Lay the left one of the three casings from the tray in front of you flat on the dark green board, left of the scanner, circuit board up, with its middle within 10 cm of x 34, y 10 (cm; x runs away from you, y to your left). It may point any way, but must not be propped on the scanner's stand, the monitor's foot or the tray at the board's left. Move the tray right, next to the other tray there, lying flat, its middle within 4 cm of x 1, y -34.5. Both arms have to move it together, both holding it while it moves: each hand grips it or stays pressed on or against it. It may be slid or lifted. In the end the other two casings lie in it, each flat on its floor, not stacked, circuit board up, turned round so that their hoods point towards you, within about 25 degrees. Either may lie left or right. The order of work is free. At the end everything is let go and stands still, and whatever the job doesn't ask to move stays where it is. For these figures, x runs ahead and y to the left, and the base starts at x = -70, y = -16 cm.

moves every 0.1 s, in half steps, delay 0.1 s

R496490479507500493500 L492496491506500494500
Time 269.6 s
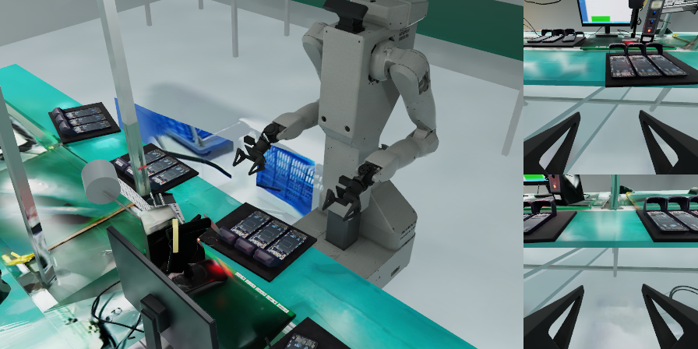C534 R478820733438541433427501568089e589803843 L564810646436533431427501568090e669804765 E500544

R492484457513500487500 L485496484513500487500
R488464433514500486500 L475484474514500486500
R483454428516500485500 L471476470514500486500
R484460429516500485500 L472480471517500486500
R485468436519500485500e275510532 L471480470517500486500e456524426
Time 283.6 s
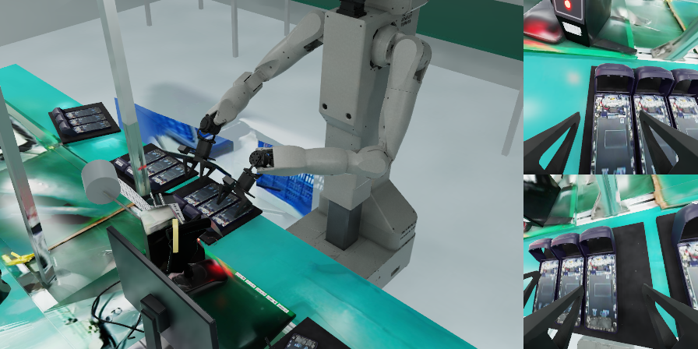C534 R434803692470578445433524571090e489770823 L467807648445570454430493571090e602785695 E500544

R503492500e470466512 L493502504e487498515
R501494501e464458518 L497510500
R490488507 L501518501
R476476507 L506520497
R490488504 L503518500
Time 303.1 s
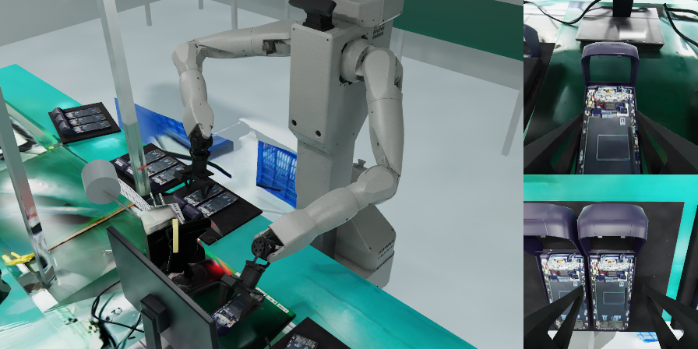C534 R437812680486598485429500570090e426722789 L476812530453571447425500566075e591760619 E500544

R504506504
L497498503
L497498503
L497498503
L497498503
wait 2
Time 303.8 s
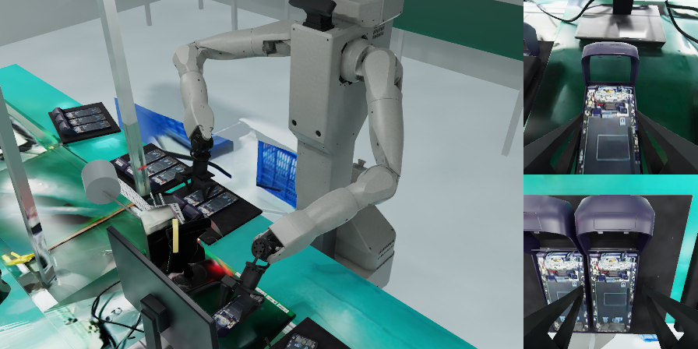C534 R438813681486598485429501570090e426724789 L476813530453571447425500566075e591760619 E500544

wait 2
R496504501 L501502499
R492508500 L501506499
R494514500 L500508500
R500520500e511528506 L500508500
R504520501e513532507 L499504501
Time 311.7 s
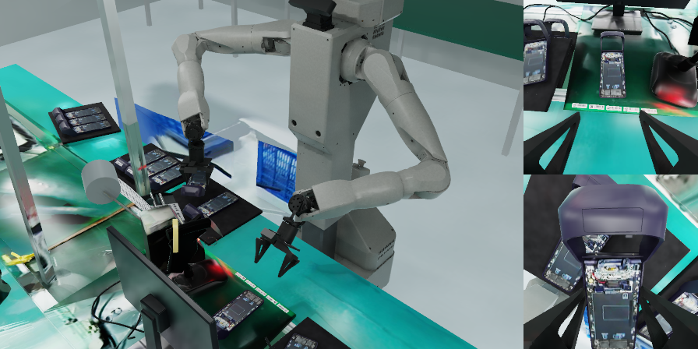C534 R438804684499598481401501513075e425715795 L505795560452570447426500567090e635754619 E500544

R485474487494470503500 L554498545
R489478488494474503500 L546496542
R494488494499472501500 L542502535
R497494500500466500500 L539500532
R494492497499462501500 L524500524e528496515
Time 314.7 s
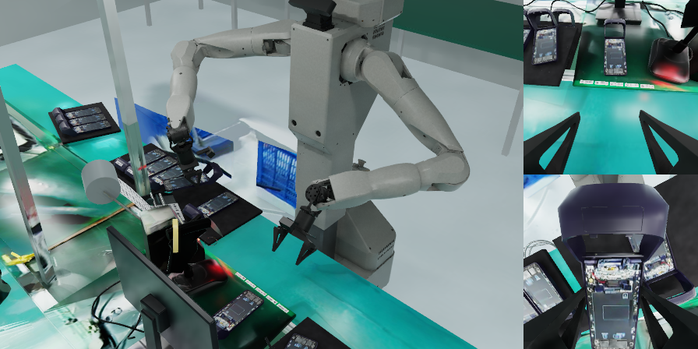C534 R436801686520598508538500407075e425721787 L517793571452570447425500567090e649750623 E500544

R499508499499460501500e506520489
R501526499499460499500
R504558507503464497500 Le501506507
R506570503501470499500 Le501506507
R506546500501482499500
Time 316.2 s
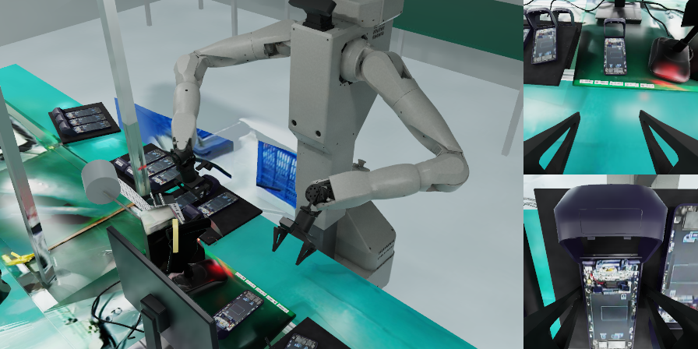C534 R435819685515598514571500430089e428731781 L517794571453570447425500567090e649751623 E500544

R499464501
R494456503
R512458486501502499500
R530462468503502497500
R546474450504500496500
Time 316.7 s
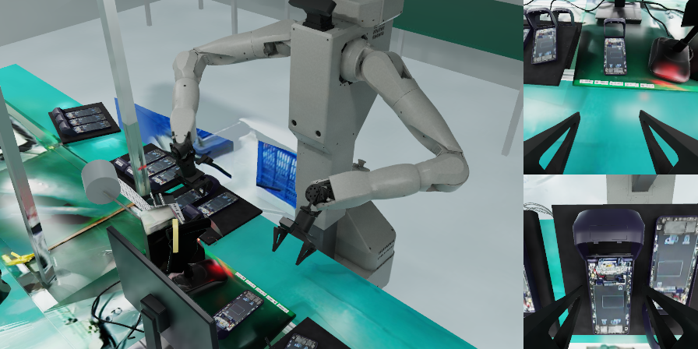C534 R436811685516598515570500429089e427729780 L517794571453570447426500567090e649751624 E500544

R559484437506498494500 Le500506508
R553492443506498494500 Le500508508
R540498455504498496500
R532500467504500496500 L497502506
R523502475
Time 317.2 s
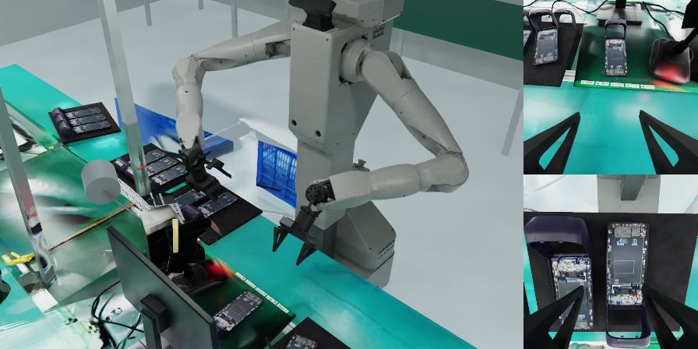C534 R449808671520596519571499430089e428730766 L518793571453570447425500566090e649752624 E500544

R519502479504500499500
R516500482
R512498486
R507504493
R501510499
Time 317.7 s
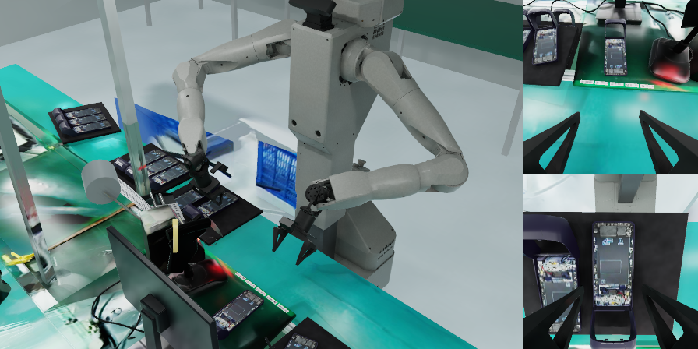C534 R453809667521596520571499430089e429731761 L517793571453570447425500567090e649752624 E500544

R500514500501500499500
R503514500
R506516500
R504510501
R501504501
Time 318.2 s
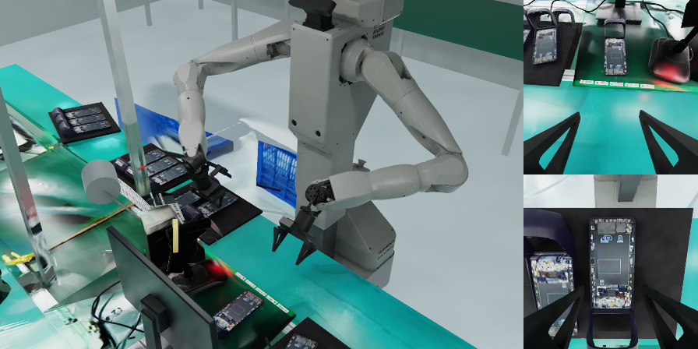C534 R453812666521595521571500429089e430733759 L517794571453570447425500567090e649752624 E500544

hold
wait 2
R499506501503500500500
R497512503504500499500
R500520503
R501524501
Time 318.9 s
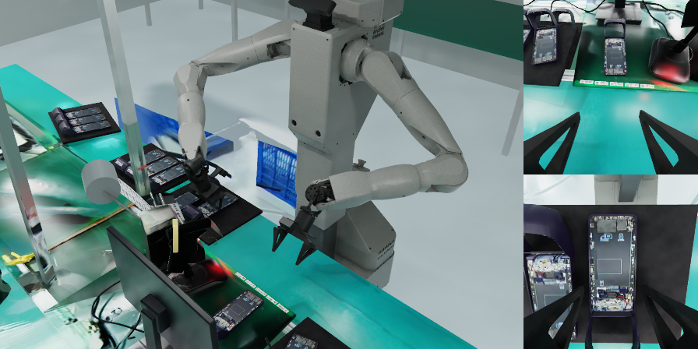C534 R453814666522595522571500429089e430733758 L517794571453570447425500567090e649752624 E500544

R503522503
R503514503
R501510501
R499508501
R499510501500502500495
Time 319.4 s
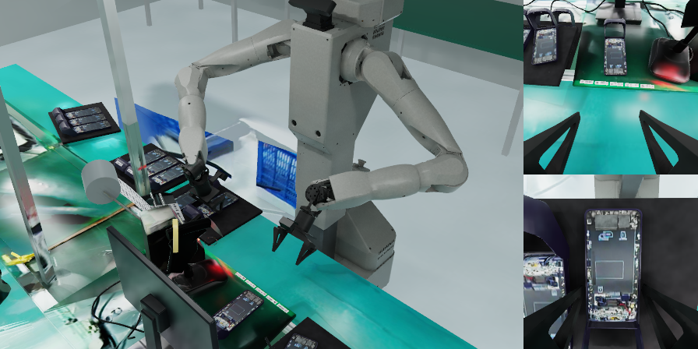C534 R453818666522595523571501429089e431735758 L517794571453570447425500567090e649752624 E500544

R501510501500500500495
R501504501
R503500500
R503500500500500500494
R503502500500500500494
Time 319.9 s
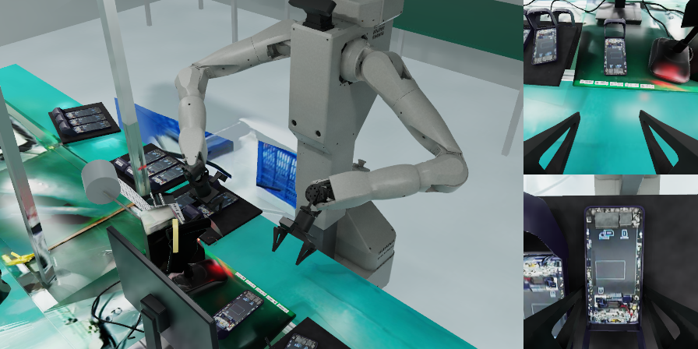C534 R452819667521595523571501429083e431736758 L517794571453570447425500567090e649752624 E500544

R503500500499500499488
R506500500500500497488
R504502501500500497488
R503500500500500500494
R503500500500500500494
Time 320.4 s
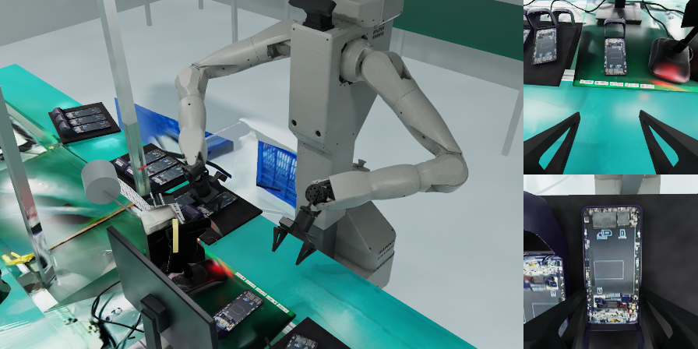C534 R452819666521595523571501429075e431736758 L517794571453570447425500567090e649752624 E500544

R504500501500500497494
R504500501500500497504
R503496500
R503492500
R504482501
R504472501
R500446500
R496422499
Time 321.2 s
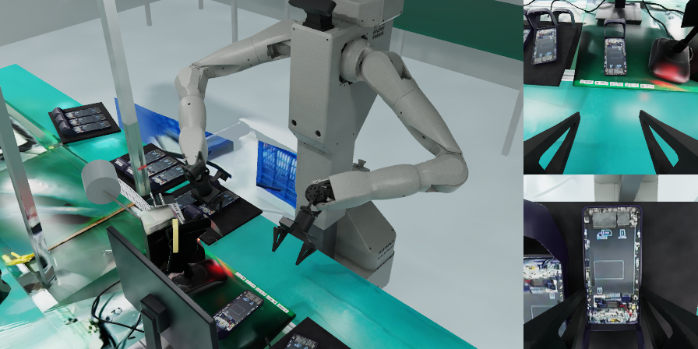C534 R454817667523594524571500430075e431735758 L517794571453570447425500567090e649752624 E500544

R490412496
R489416494
R492450497
R496478499
R497492500
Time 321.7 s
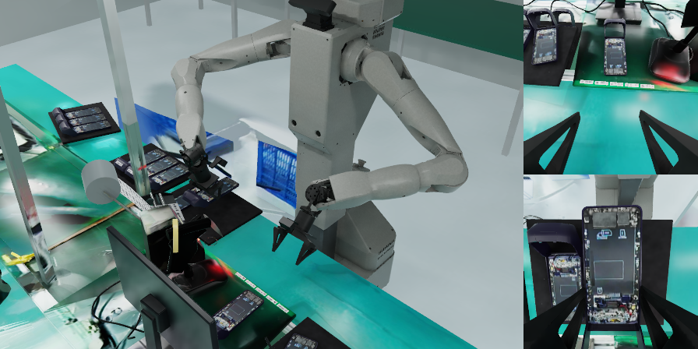C534 R453802666523595523571500430075e428728759 L517794571453570447425500567090e649752624 E500544

R499496504
R499496504
R499496504
R499496504
R499494501
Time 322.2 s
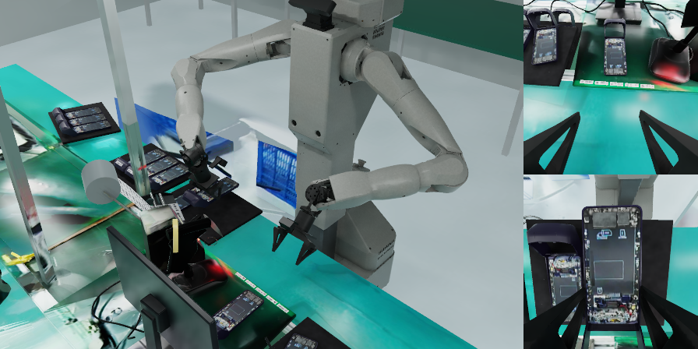C534 R453802666523595523571500430075e428728759 L517794571453570447425500567090e649752624 E500544

R499494501
R499496499
R499496499
R500496500
R500496500
R499496499
R499496499
R500496500
R500496500
R499496499
R499496499
R500496500
R500496500
R499496499
R499496499
R500496500
R500496500
R499494499499510501500
R499494499499520501500
R500494500500532500500
R500494500500538500500
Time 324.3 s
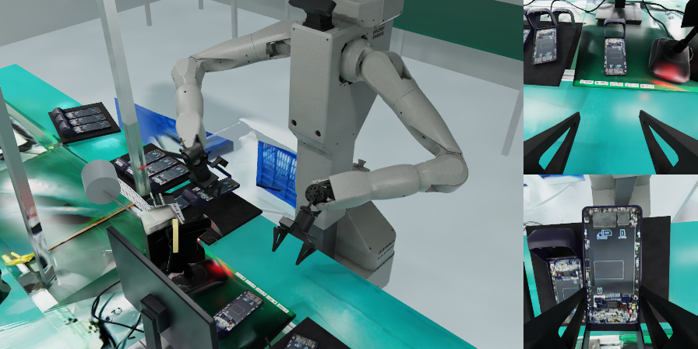C534 R453802666524595521564501423075e428728761 L517794571453570447425500567090e649752624 E500544

R500494500500540500500e494490520
R500494500500540500500e495490521
R496490499500540500500
R497490500500540500500
R500494500500540500500
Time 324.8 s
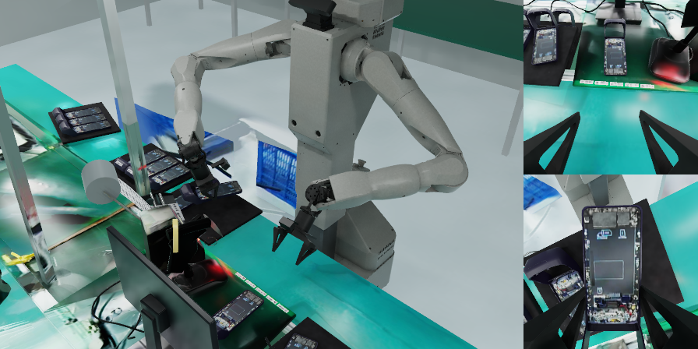C534 R453801666529595512532502405075e427728765 L517794571453570447425500567090e649752624 E500544

R501496501499540499500
R501496499499540499500
R501498501500540500500
R501498501500540500500
R501496501500540500500
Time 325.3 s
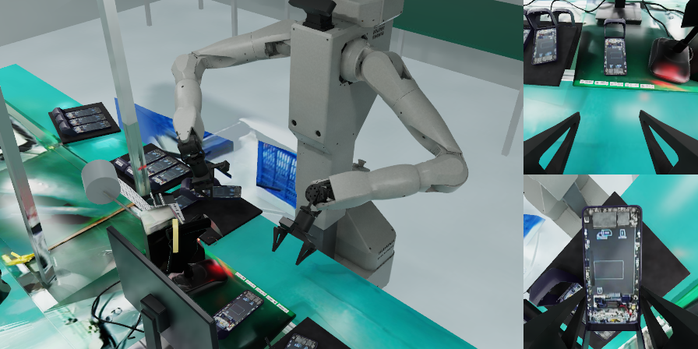C534 R454801666531595499492502400075e427729772 L517794571453570447425500567090e649752624 E500544

R499498501500540500500
R500496500500540500500
R501496501499540499500
R501498501499540499500e508520528
R500498503500540500500e511522528
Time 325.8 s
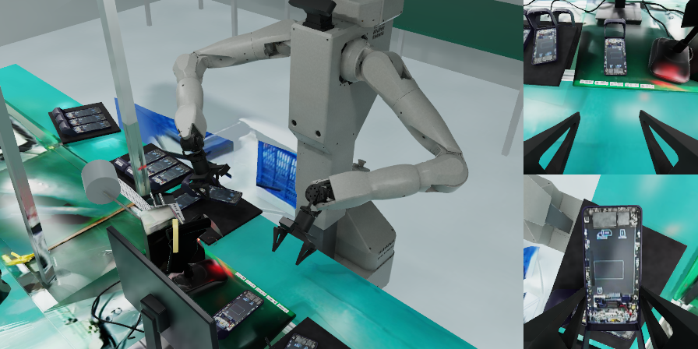C534 R453800665529595489460501408075e428731778 L517794571453570447425500567090e649752624 E500544

R504504504500540500500
R508504506501540499500
R504500504501540499500
R501500501500540500500
R501498501500540500500
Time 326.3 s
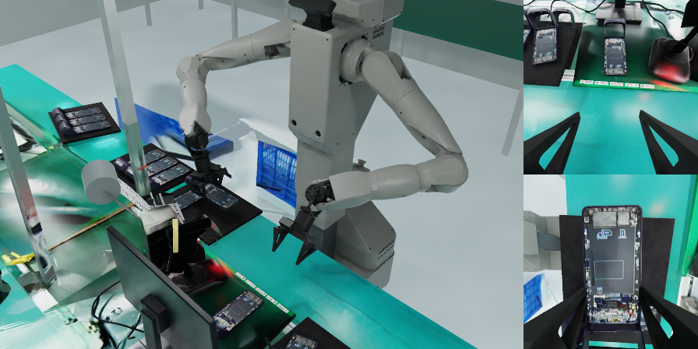C534 R453801665522595479429501429075e430735783 L517794571453570447425500567090e649752624 E500544

R504502504501538499500
R507504504501538499500
R499494504501540501500
R483474491496550504500e452372477
R476472490497560506500e459382478
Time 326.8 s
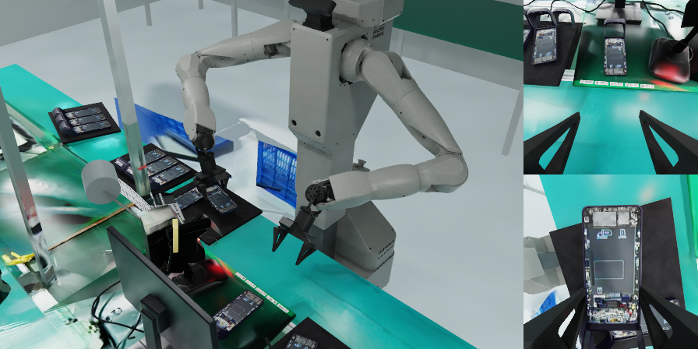C534 R456804666518595475414504450075e429732784 L517794571453570447425500567090e649752624 E500544

R480482503501568504500e470410487
R480486508504572504500e482440493
R483490511506576503500e493472498
R486492514506576503500e499494501
R491496514507574502500
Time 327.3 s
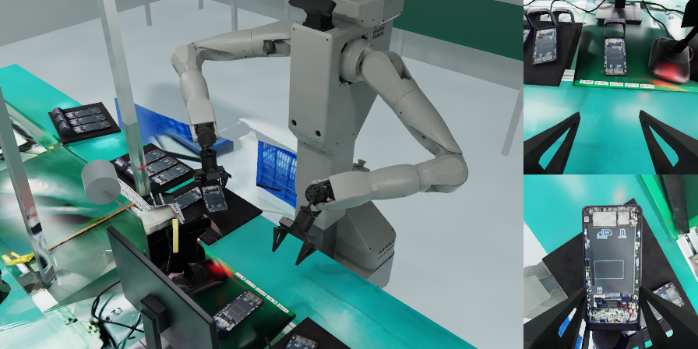C534 R454801663508595468402501481075e425723782 L517794571453570447425500567090e649752624 E500544

R496500515507572502500
R501504516507570499500
R507510518509568497500e500504486
R508506514506562497500e499496482
R507492502503554500500
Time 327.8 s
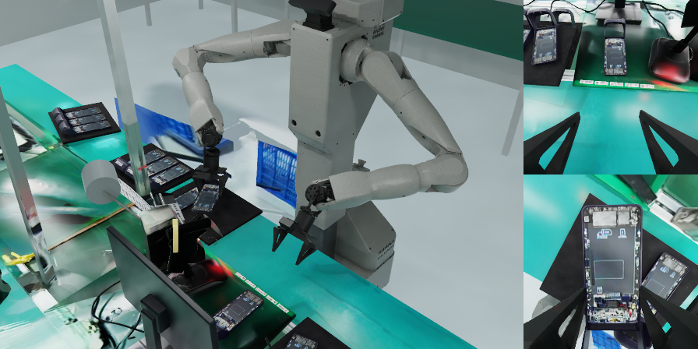C534 R452802666492596472404500528075e426725782 L517794571453570447425500567090e649752624 E500544

R504486490499542501500
R504506490496538501500
R497520491497544503500e478416432
R493538487497544503500e487444432
R490554484497542506500e498484441
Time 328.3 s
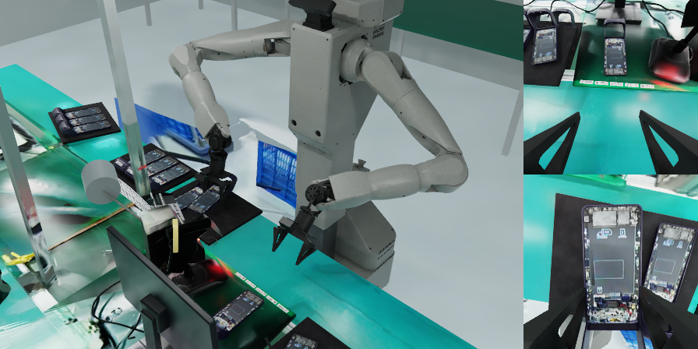C534 R454807668484596477420501560075e424720775 L517794571453570447425500567090e649752624 E500544

R489532480497522506500
R502534490499506501500
R501546501
R501538499
R504524499e510530502
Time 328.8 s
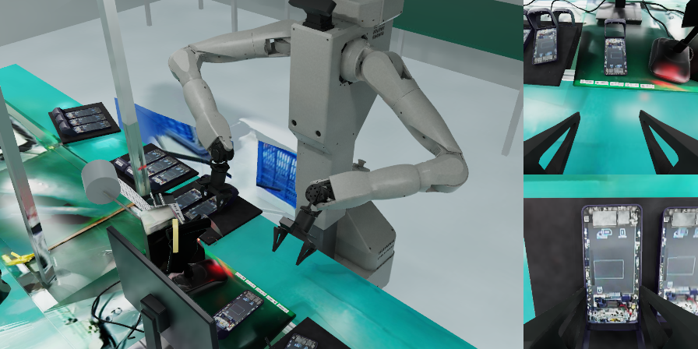C534 R453818666478595479430500571075e424721768 L517794571453570447425500567090e649752624 E500544

R501508499500502500516e507520504
R503506503501500499516
R500502506503500500511
R501498501
R501488501
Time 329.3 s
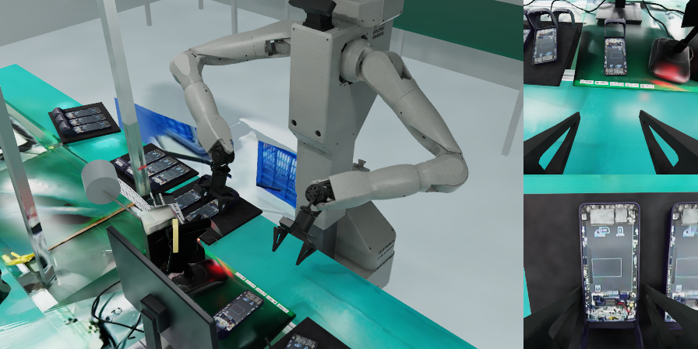C534 R453819665478595478430500571089e425724768 L517794571453570447425500567090e649752624 E500544

R501480501
R497458497
R497440494
R490422515496500504500
R484406538496502507500 L500494500
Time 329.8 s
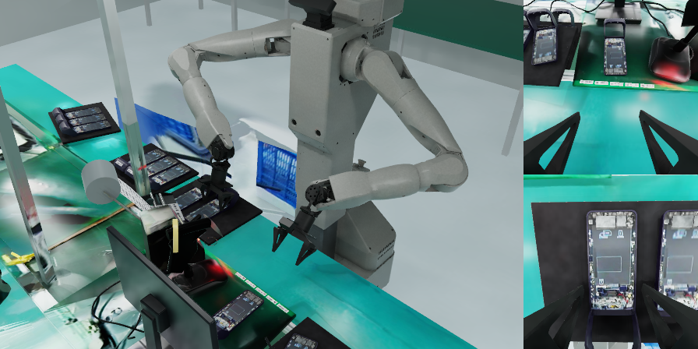C534 R454812665479595478429501571089e424717769 L517794571453570447426500567090e649751625 E500544

R473406567488502514500 L501490499
R465414584484504521500 L501486499
R473436587486504520500 L501488501
R482456582490504515500 L500488503
R491478548494504508500 L500494500
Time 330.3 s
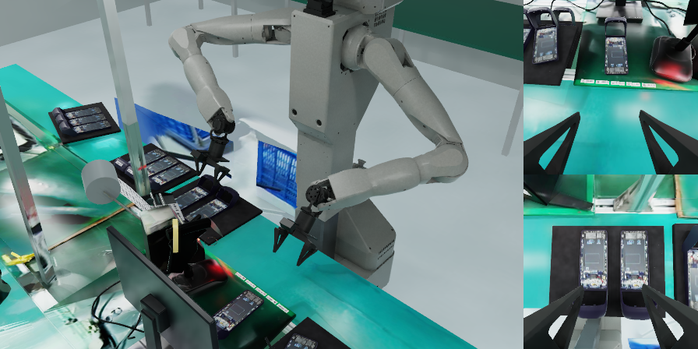C534 R447793679467588465429501570089e424705788 L518794571453571447425501567090e648744627 E500544

R497494520
R504498501
hold
hold
hold
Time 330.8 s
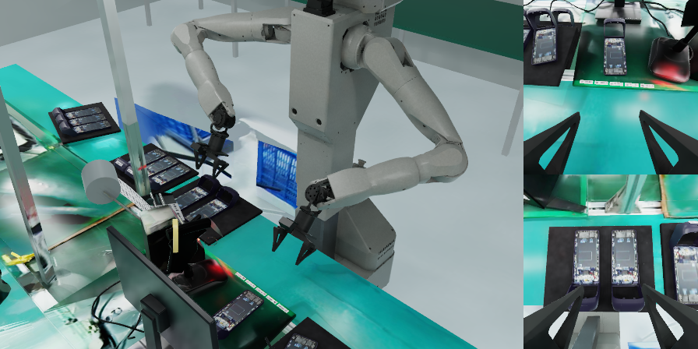C534 R446791684465587464430501571089e425704796 L517794571453571447426500567090e647744627 E500544

hold
L500496500
L500496500
L499496499
L499496499
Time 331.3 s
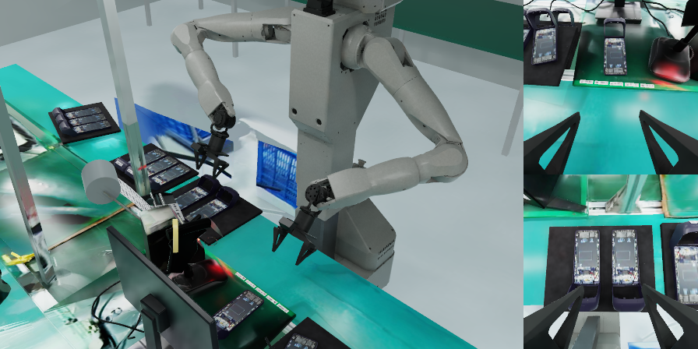C534 R447792684465587464430501571089e425704796 L517794571453571447426500567090e647744627 E500544

L500496500
L500494500
L500494500
L500496500
hold
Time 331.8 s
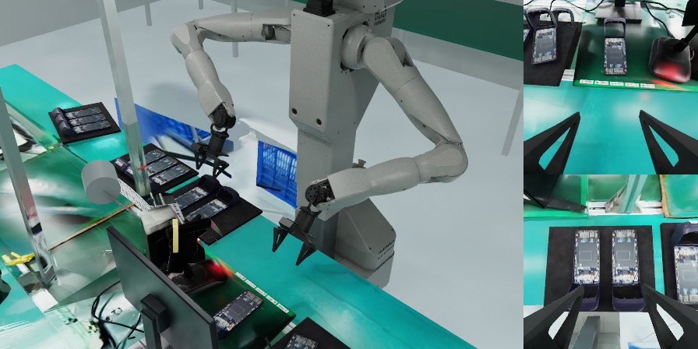C534 R447792684465587464430501571089e425704796 L517794571453571447426500567090e647744627 E500544

hold
hold
hold
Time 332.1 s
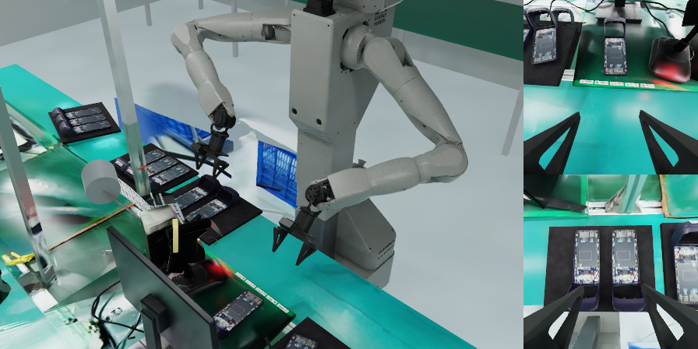C534 R447792684465587464430501571089e425704796 L517794571453571447426500567090e647744627 E500544

hold
hold
hold
hold
hold
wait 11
done
